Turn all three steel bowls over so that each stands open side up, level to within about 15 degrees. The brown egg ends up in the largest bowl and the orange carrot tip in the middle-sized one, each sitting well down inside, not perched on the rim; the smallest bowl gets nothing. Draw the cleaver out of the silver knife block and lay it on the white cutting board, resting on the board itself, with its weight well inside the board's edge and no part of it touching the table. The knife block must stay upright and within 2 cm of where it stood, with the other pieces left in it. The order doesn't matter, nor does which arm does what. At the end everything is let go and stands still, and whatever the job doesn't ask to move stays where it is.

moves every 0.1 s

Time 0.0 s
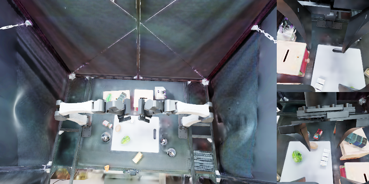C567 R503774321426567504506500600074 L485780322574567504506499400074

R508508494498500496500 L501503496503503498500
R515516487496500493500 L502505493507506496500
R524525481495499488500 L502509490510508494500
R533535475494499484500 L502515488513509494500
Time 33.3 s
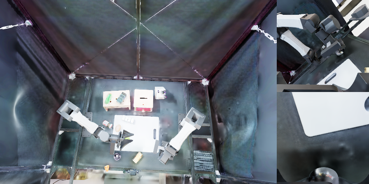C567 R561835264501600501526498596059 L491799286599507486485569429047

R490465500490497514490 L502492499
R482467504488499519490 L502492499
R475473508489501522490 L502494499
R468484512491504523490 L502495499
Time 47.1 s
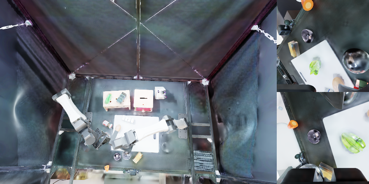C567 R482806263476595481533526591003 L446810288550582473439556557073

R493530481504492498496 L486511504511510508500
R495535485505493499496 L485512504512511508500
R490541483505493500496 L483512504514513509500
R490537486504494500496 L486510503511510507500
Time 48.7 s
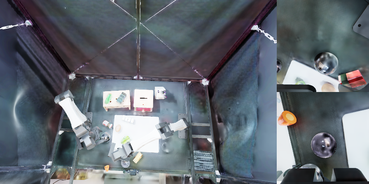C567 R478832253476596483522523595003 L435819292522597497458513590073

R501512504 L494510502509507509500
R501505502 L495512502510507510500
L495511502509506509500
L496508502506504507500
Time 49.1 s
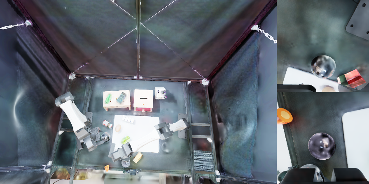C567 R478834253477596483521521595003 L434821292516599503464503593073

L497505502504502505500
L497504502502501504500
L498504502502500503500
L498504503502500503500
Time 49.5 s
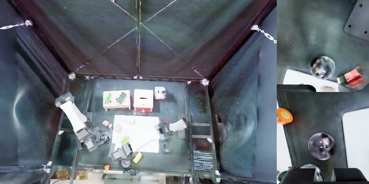C567 R478834253477596483521521595003 L434822292514599504465501594073

L498504503502500503500
L498503502
L499501501
L499501500
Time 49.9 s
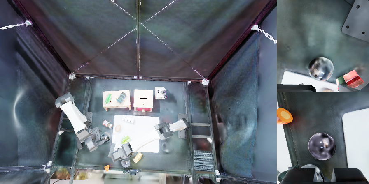C567 R478834253477596483521521595003 L433823292512599506465499594073

hold
hold
R501500501500501500522 L503511500
R501500501500501499522 L506522500
R501499501500501499519 L508533500
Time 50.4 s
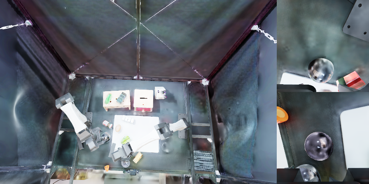C567 R479836254478596485521520596026 L434826293511599507464497593073

R498494498 L507538500
R498493497 L506528497
R499485498 L507522494496501497500
R499478499 L507518494496500497500
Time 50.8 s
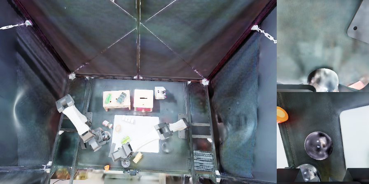C567 R479835254478596485521519596026 L435834294511599508464497593073

R500478499 L505517497497500498500
R502479499 L504512498
R503480500 L502507498
R503479500 L501505498
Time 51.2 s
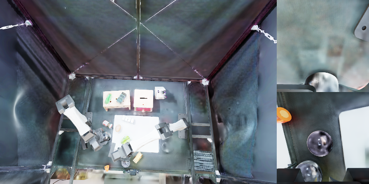C567 R480832254479597486521519596026 L436836293512599506464499593073

R501477499 L500505499
R501477499 L499505501
R500476499498500502500 L499505501
R500475499498500503500 L499504501
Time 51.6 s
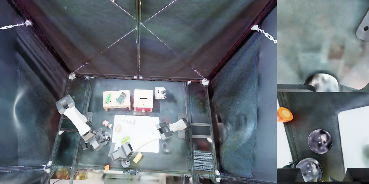C567 R480829255480597486521518596026 L436837293512599505464499593073

R500478499498500503500
R500481499498500503500
R499481499497500503500
R498480498497500503500
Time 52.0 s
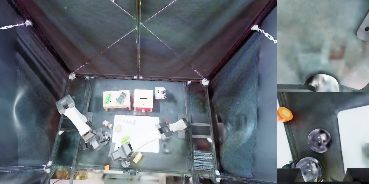C567 R480829255480597486522518596026 L436838293512599505464500593073

R498480498497500503500
R498480498497500504500
R498482498497500504500
R499486498498500503500
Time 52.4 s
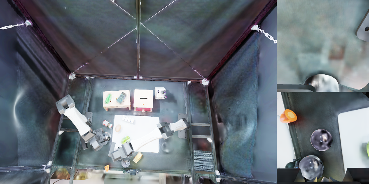C567 R480825255477596485521520596026 L436838293512599505464500593073

R499494499
R500502499
R500505499
R500505499
R500505499
R500505499
R500505499
R500505500
R500505500
R500505499
R500505499
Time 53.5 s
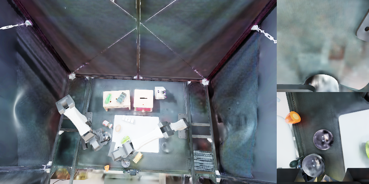C567 R480823254476596484521521596026 L436838293512599505464500593073

R500504500
R500502501
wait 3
L502500502
L505500503
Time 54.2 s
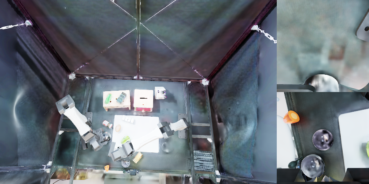C567 R480824254477596484521520596026 L437838293512599505465499593073

L505500503
L503500502
hold
hold
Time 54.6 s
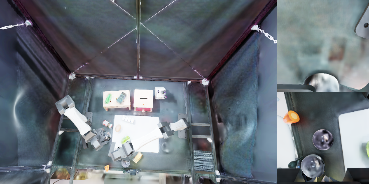C567 R480824254477596484521520596026 L437838294512599506465499594073

hold
L501500500500500500489
L501500500500500500489
L501500500500499500491
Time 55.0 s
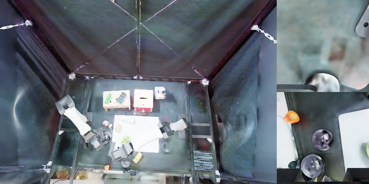C567 R480824254477596484521520596026 L437838294512599506465499594071

L501500500500499500492
L501500499500500500492
L501500499500500500492
L501496499
L501493499
L501493499
L501493499
L501493498
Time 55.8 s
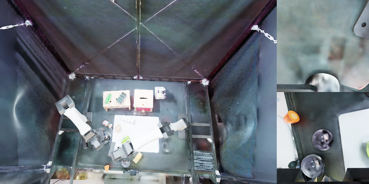C567 R480824254477596484521520596026 L437838294511599507465498593071

L502493497
L502493497
L502493497
L502494497
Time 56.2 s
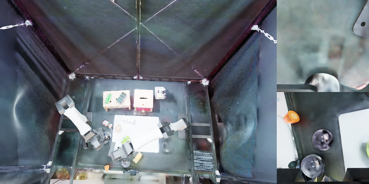C567 R480824254477596484521520596026 L437837294511599507465498593071

L501496498
L501498499
hold
hold
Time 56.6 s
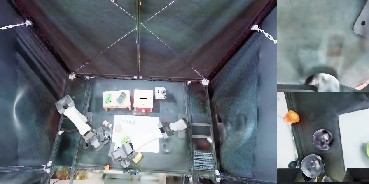C567 R480824254477596484521520596026 L437836294511599506465498594071

hold
R501496505501498505500 L500490499498500498490
R502491510501496509500 L501480499497500496490
R503482519503493516500 L504474495492502490490
R497469522503490524500 L506474494489502486490
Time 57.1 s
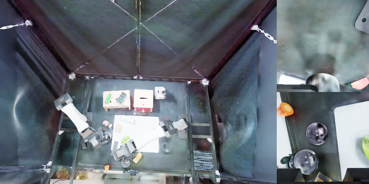C567 R485825258476596485517520597026 L439830292518598498465509593070

R491462525504490530507 L509478492487502483490
R486461526505490533507 L512483490487501482490
R484464527507491533509 L517487488487499482490
R485468528509491532500 L522487485486497481490
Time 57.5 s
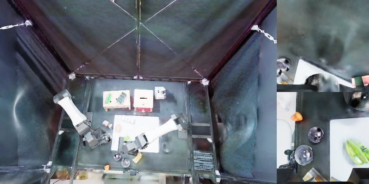C567 R487816265453587484502519598036 L442822288535592482471529591070

R486469529510493532509 L527483483484495480490
R488468530511494532506 L529481481483494479490
R489465530512495532509 L531479483482492478490
R489463530512496532505 L533477485481491478490
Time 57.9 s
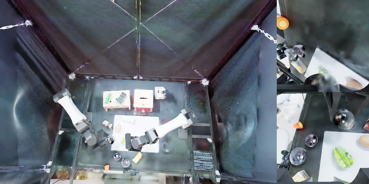C567 R489810274433573486491510599047 L450817283552579469475549584070

R489462530513497531509 L534474490481489478490
R491463531513498531506 L535471493480488478490
R493463532514500530505 L536469499481486478490
R495463532514501530500 L536468503481485478490
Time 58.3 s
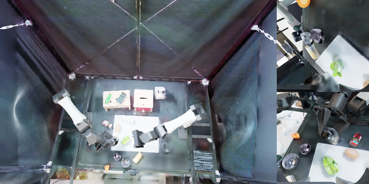C567 R490802282416554490486497599055 L459809281570561463479567571070

R495461532514502530500 L535467507482485478490
R496460532514503530500 L535468509482484478490
R498460532514505530500 L534469512483484478490
R499459532514507529500 L533468514483484478490
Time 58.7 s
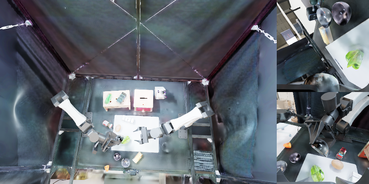C567 R492795290405531495489483598055 L470801283585541466483580557070

R500460531514508528500 L532466517483483477490
R501461530513509526500 L530464518483483477490
R501466526510509522500 L528465518484484477490
R501470521508509518500 L525466519484485477490
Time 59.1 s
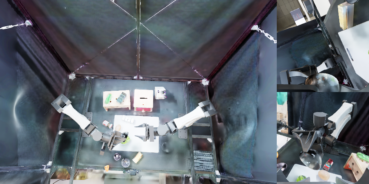C567 R493788296401510502498471596055 L480793287595521476491590544070

R499477515505507512500 L519471517486487481490
R499483511504505508500 L513474515488490484490
R492489509503504505500 L506479511491493488490
R486493508502504503500 L502485508494496491490
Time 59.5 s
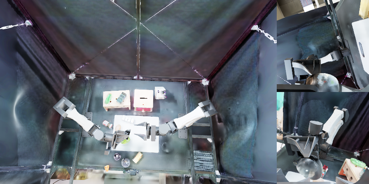C567 R492784298400502505504469595055 L484788290598507483500594535070

R482496508502503501500 L500491505496497495490
R481496505502502501500 L500496504498498497490
R483489502501501502500 L500499504499498498490
R484485500501500504500 L500500504
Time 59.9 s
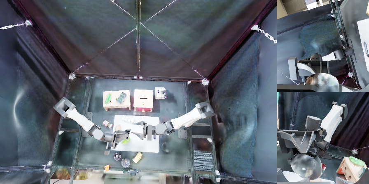C567 R488786301400504508506468595055 L484786290599503483503594533070

R485486499501500504500 L500501504
R485488500501500503500 L500503503
R485490500 L500504502
R486489501 L499505501
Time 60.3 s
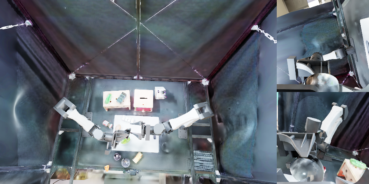C567 R485786301400504507506468595055 L485785291599501485504595532070

R489488500 L499505501
R492489500 L499504500
R494490500 L500502500
R494490500
R494490500
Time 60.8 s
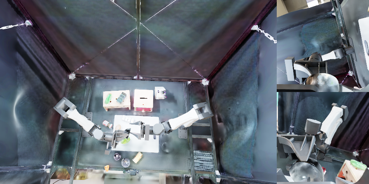C567 R484785301400503507506468595055 L484786291599502485503595532070

R494491501
R495492500
R497496501
hold
